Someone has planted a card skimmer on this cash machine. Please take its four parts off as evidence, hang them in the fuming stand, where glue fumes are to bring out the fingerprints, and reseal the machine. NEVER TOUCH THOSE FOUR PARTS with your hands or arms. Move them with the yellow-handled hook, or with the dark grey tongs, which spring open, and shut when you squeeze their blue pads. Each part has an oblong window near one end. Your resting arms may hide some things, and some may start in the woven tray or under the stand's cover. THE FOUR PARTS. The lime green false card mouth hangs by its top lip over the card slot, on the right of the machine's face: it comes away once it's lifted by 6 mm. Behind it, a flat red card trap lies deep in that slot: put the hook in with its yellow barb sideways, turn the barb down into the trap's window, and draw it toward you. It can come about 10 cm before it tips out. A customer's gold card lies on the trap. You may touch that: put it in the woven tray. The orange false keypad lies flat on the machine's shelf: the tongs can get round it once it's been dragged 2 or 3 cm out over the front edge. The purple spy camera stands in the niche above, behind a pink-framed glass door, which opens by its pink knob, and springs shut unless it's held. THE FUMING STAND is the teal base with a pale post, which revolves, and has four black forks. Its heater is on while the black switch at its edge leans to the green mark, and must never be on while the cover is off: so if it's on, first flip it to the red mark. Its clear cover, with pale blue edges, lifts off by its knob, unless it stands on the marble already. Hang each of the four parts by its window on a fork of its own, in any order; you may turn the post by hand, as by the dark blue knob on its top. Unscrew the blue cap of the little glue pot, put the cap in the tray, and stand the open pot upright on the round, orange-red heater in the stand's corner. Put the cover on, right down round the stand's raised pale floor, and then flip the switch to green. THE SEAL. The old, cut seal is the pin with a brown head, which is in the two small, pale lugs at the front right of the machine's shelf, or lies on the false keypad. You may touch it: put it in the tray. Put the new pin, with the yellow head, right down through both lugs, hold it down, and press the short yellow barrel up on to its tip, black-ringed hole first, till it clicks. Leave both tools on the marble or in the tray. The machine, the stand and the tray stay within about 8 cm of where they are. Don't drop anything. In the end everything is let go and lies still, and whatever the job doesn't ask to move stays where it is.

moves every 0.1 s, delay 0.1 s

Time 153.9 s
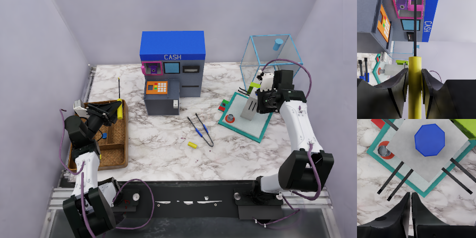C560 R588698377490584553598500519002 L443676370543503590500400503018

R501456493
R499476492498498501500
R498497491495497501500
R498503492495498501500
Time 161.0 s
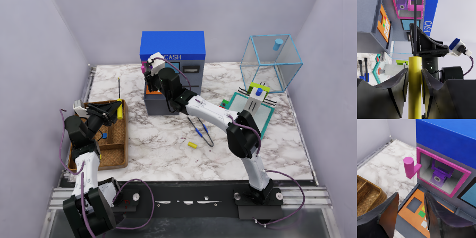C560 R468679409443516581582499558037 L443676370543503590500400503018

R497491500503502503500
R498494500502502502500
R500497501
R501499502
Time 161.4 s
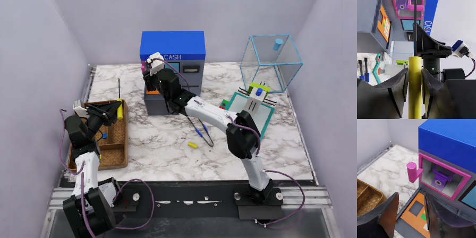C560 R467676409444512582583499556037 L443676370543503590500400503018

hold
hold
hold
hold
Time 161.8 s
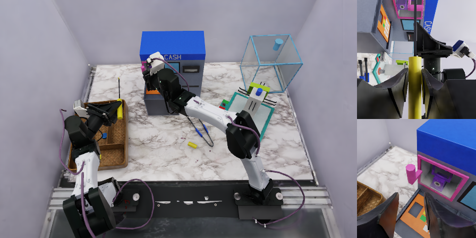C560 R467676409445512582583499556037 L443676370543503590500400503018

hold
hold
R500502500
hold
R500502500
R500502500
R500502500
R500502500
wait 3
R498501504
R494501508
R491501511
R490503512
R494504507
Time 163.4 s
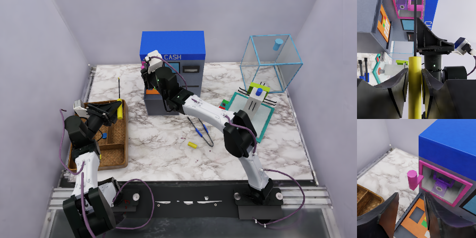C560 R465675411445511583583500556037 L443676370543503590500400503018

R498504503
R501502500
hold
hold
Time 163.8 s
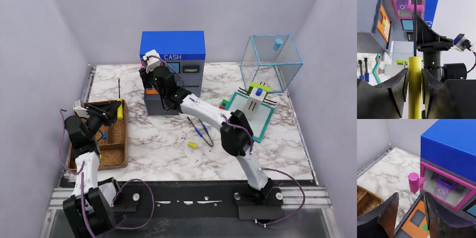C560 R463677413445512582583499556037 L443676370543503590500400503018

hold
R498499504
R496499508
R494499510
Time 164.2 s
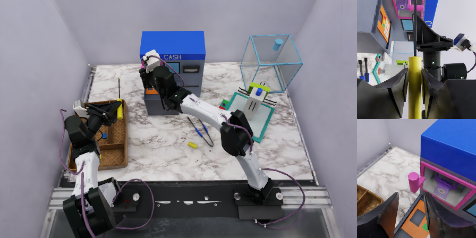C560 R463676413445512582583499556037 L443676370543503590500400503018

R494503511
R494508509
R494509509
R494507508
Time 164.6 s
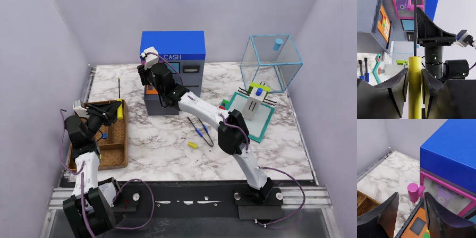C560 R461675416445511583583500555037 L443676370543503590500400503018

R494506508
R496505506
R498505504
R500505502
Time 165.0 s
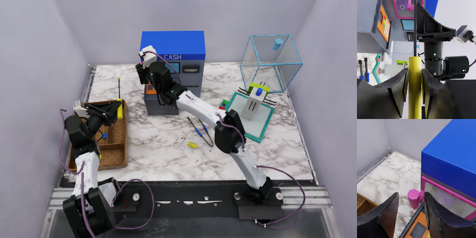C560 R460676418445511583583500556037 L443676370543503590500400503018

R500504501500499499473
R500503501500499500473
R500503501500499500480
R498502499500498500495
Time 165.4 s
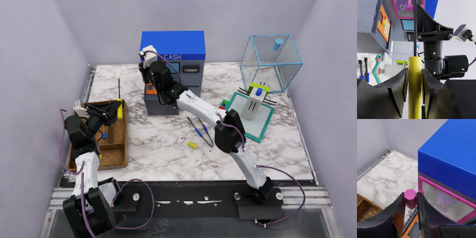C560 R460676419445512583583499555016 L443676370543503590500400503018

R497503499500498500495
R497502499500498500495
R497502499500498500504
R497502498
R497502498
R497502499
R497502499
R497502499
R497502498
R497502499
R502503490500496500500
R506503481500493500500
R513503473500491500500
R518504468499490498500
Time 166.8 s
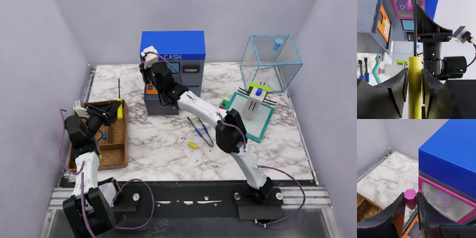C560 R461676417443510582582500557016 L443676370543503590500400503018

R522504470499490498500
R525503473499490498500
R529503477499490498500
R531503479499490498500
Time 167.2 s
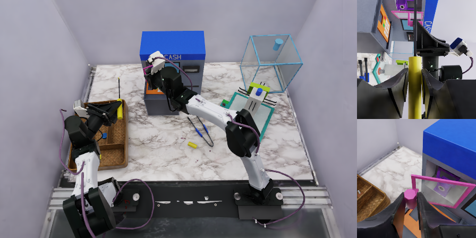C560 R467676409436510576576500565016 L443676370543503590500400503018

R534503484499491498500
R536503487499491498500
R537503492500492498500
R539503496500492499500
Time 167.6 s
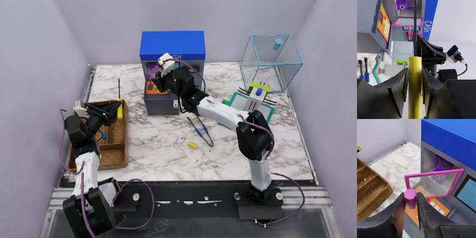C560 R474676405428511569569500572016 L443676370543503590500400503018

R537503500500493499500
R535503504500494499500
R531502506500496499500
R525502505
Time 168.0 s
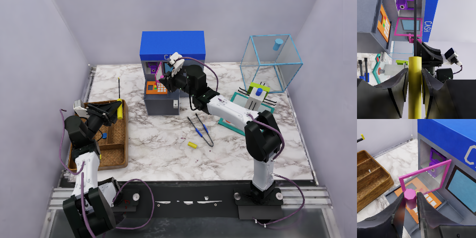C560 R482677404421511560561500580016 L443676370543503590500400503018

R524502507500501499500
R524502509
R524502510500503499500
R525502511500503499500
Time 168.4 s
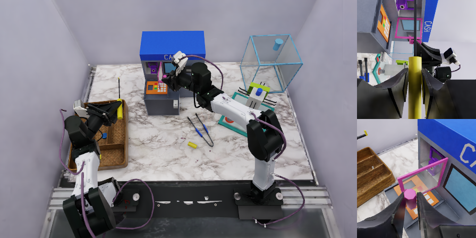C560 R484677404418511556556500583016 L443676370543503590500400503018

R525502512500504499500
R526502513500505499500
R524502513499506499500
R522502512499507499500
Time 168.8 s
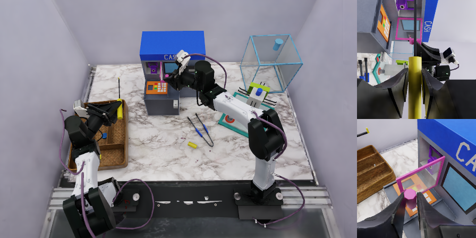C560 R487677405415511552552500585016 L443676370543503590500400503018

R520502511499508499500
R518502511499508499500
R517502510499508499500
R517502510499508499500
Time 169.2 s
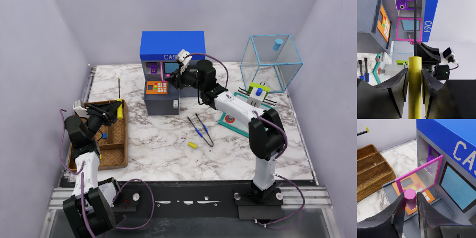C560 R488677405415511551551500586016 L443675370543503590500400503018

R517502510499508499500
R517502510499508499500
R517502510499508499500
R517502510499509499500 L513503507501502500490
R517502510499509499500 L527506513502504500490
R517502510499509499500 L537509518502506500490
R517502510499509499500 L541511521502507499490
R516502510499508499500 L537509522503505500490
R512502508500507499500 L533505522504503500490
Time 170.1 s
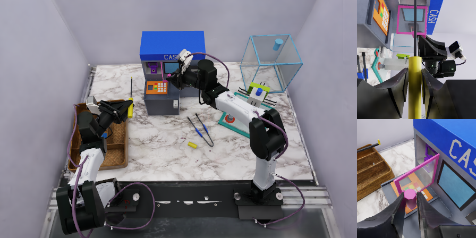C560 R490677406416511553553500585016 L454679374551503586500400504018

R506502504500504500500 L524500517505501500490
L519496515506501500490
R495502496 L516493514506501500490
R493501494500497500500 L518493513506502500490
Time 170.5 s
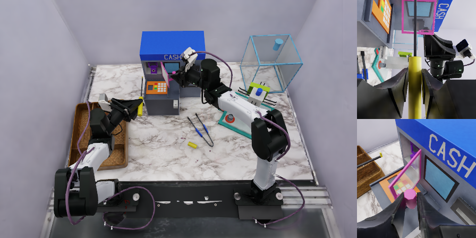C560 R494677409421512560560500580016 L463683378554504584501400504018

R492501494500496500500 L518492512505502500490
R493501494500497500500 L515488512506502500490
R495501496 L512485512507501499490
R495501496 L511485511507501499490
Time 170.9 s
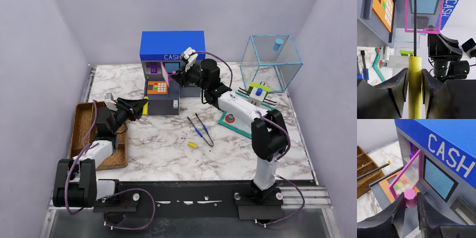C560 R494677409421512560560500580016 L467686380556504583501400504018

R495501496 L512487510506501499490
R496501496 L512487509505502499490
R497501497 L511486509505502500490
L508486508505501499490
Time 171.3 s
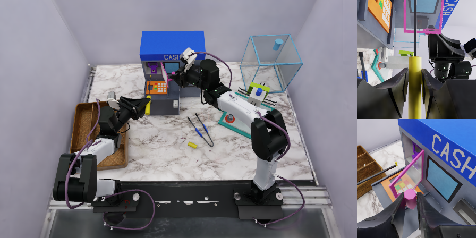C560 R493677408420512559559500581016 L470686381557503582501400503018

L506486507505501499490
R501501501 L505488506505501500490
R501501501 L505488506504501500490
R501501502 L505488505504501500490
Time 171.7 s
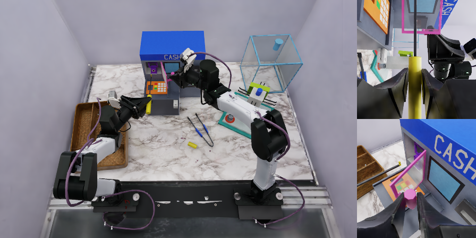C560 R493677408420511558559500581016 L470686381557502582501400502018

R501501501 L505488505504501500490
L504490504504501500490
L502494503
L501498501
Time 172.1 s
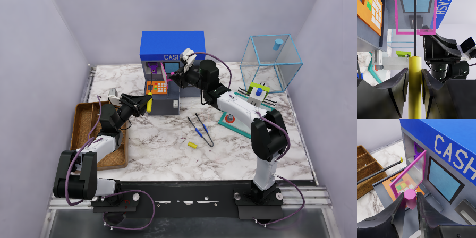C560 R493677408420511558559500581016 L471683383557500582501400499018

hold
hold
hold
hold
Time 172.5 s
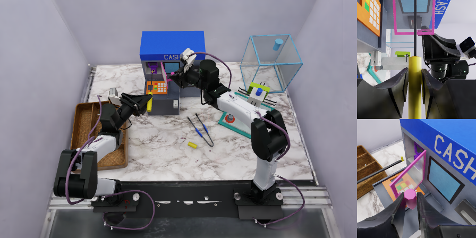C560 R493677408419511558559500581016 L472683383558499582500400498018

hold
L499501504
L500501508
L500501512
L499501513
L499501513
L498501513
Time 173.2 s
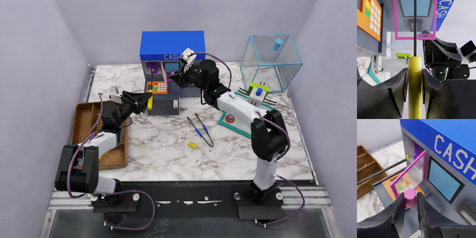C560 R493677408419511558559500581016 L472683386558499582501400499018

L498501513500499500490
L498501513
L497500509
L497499505
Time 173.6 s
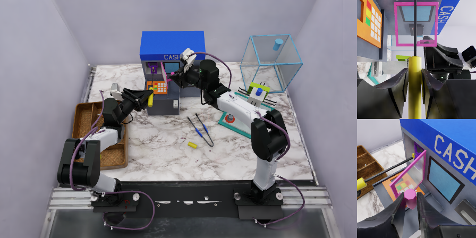C560 R493677408419511558559500581016 L472684390558500582501400499018

L497500502
L497500501
L497500501
L497500501
L497500501
L498500501
L499500504
L499500507
L499500510
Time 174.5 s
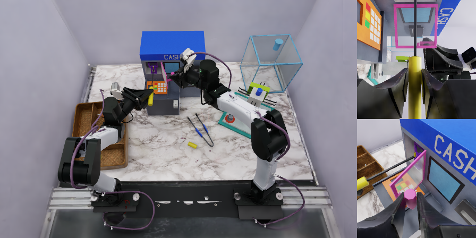C560 R493677408419511558559500581016 L472684391558499582501400499018

L499501510
L499501507
L499500507
L498500508
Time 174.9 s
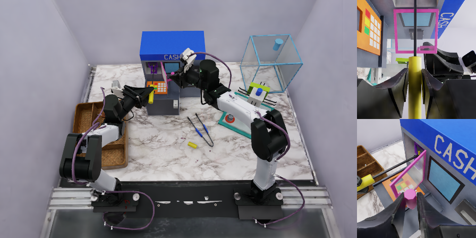C560 R493677408419511558559500581016 L473684394558499582501400499018

L498500507
L498501507
L499501507
L499500506
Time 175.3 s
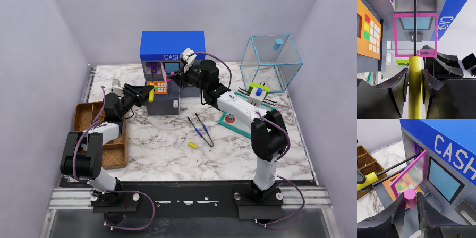C560 R493677408419511558559500581016 L472684396557499582501400499018

L499501504
L499501501
L499501501
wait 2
L499502501
L499502500
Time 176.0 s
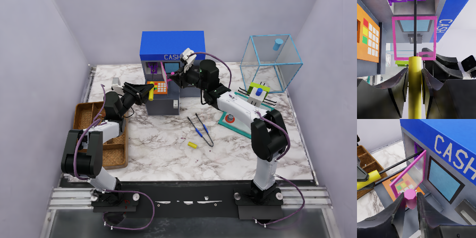C560 R493677408419511558559500581016 L472683397557499582501400498018

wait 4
L500498500
L500495501501500500490
L500493501
L500491500502500500490
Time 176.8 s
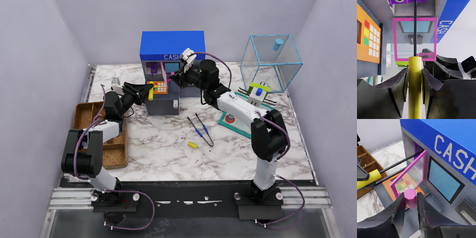C560 R493677408419511558559500581016 L472683397557499582501400498018

L500491497
L499491494
L500492494
L499492495
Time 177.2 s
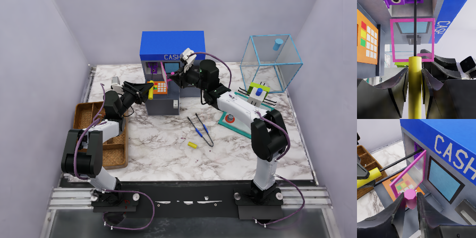C560 R493677408419511558559500581016 L472682398557498582501400498018

L500492495
L500493495
L500492495
L500492495
L500493495
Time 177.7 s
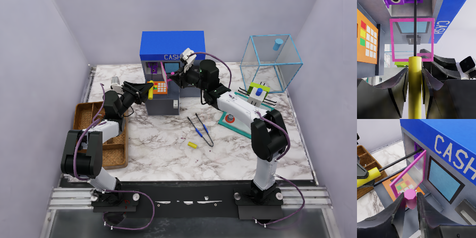C560 R493677408419511558559500581016 L472682397557498582501400498018

L500496497
hold
L500504500
L500503500
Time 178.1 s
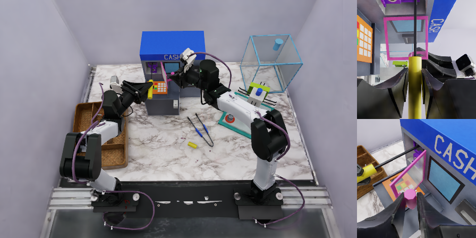C560 R493677408419511558559500581016 L472679396557497582500400496018

L500503500
L500503500
L500502500
L500502500
L500502500
L500502500
L500502500
L500502500
L500502500
L500502500
L500502500
L500502500
L500502500
L500502500
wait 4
L500501496
L500501492
L500500489501500500490
L500496487
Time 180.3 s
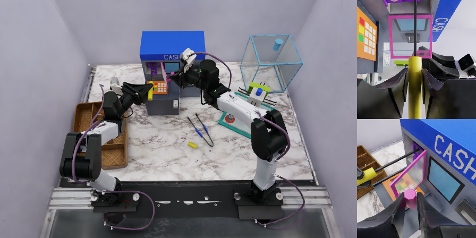C560 R493677408419511558559500581016 L472682396557499582501400498018

L501490485504500500490
L501486484505500500490
L501485483506500500490
L500486484505500500490
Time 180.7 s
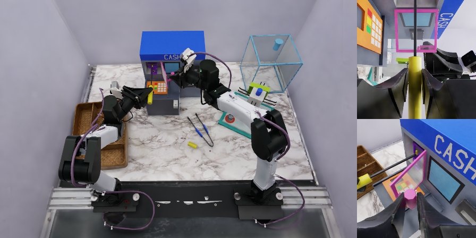C560 R493677408419511558559500581016 L471683392557500582501400499018

L500489485504500500490
L500489485504500500490
L501489484504500500490
L501489483504500500490
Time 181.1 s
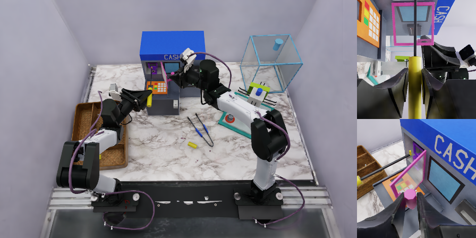C560 R493677408419511558559500581016 L471683388557498582500400498018

L501489487504500500490
L501488488503500501490
L501489490
L502490489
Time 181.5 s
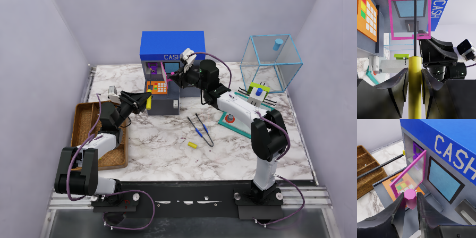C560 R493677408419511558559500581016 L471681385557496582500400495018

L502493488
L502497488
L502500491
L503500493
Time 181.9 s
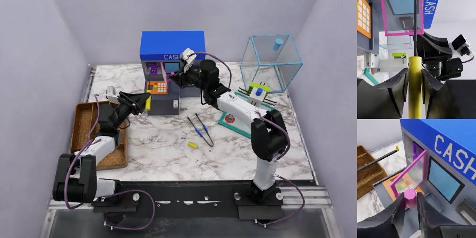C560 R493677408419511558559500581016 L471678382557494582501400493018

L503501496
L503502497
L503501497
L503500497
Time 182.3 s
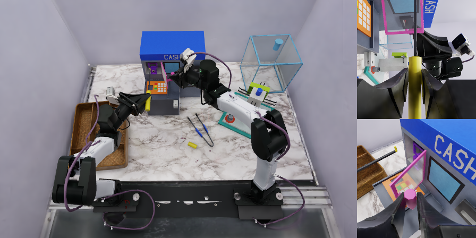C560 R493677408419511558559500581016 L470678381557495582501400493018

L503500497
L503500497
L501500499
hold
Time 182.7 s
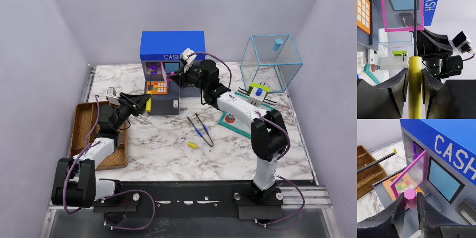C560 R493677408419511558559500581016 L471678380558496582501400494018

hold
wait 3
L500505506499500499490
L500511511497500499490
L500513516496500499490
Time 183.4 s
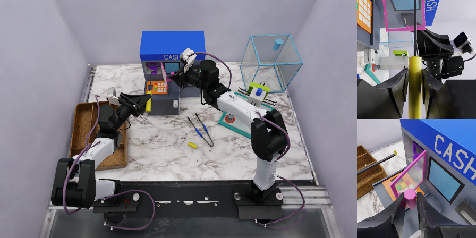C560 R493677408419511558559500581016 L471679380557497582501400495018

L499513519496500499490
L499504520
L499494521503500498490
L499487522505500498490
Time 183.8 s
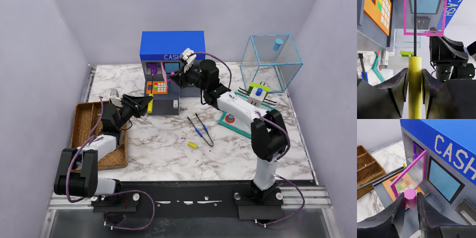C560 R493677408419511558559500581016 L472687384557504582502400504018

L499485521506500498490
L499485516505500498490
L499486512505500498490
L499487509504500498490
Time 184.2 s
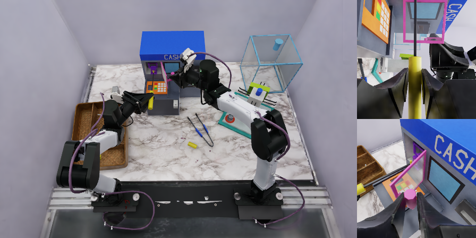C560 R493677408419511558559500581016 L472687388557503582502400502018

L499487508504500498490
L499488508504500498490
L498488508504500498490
L499489507503500498490
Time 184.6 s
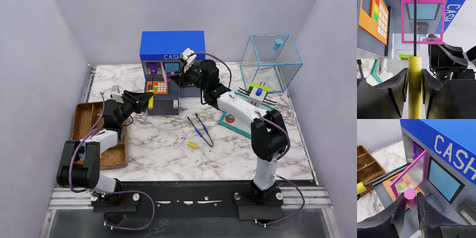C560 R493677408419511558559500581016 L472686388557502582502400501018

L498492504
L498496505
L499500507
L500502510
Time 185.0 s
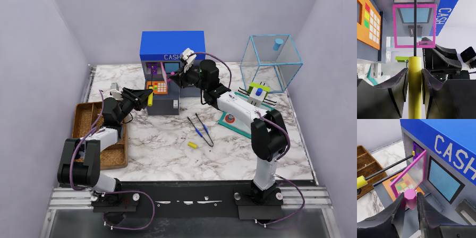C560 R493677408419511558559500581016 L472683390557499582500400498018

L501502511
L500501511
L500501510
L500501510
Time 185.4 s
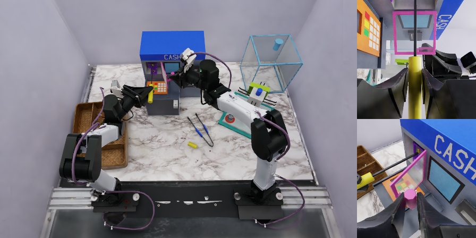C560 R493677408419511558558500581016 L472683394557499582500400498018

L501502510
L501502510
L501502509
L501503506
